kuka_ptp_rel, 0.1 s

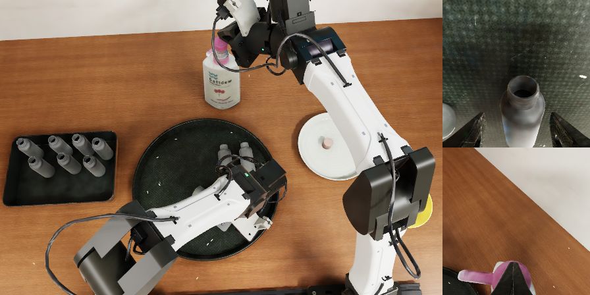R joints 18 118 114 -32 -29 -19, 517 2 277, 53 68 -51, 79 -61 0, 0. L joints -54 108 67 -55 -20 75, 226 35 42, 23 26 -94, -76 65 0, 48. Camera 24 20 891, 37 0 -93, -5 -100 -2

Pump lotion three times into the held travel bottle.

R: GRIP(0.2)
L: PTP_REL {A1 0.03, A2 -0.03, A3 -0.45, A4 0.69, A5 -0.09, A6 0.00}
L: GRIP(49.0)
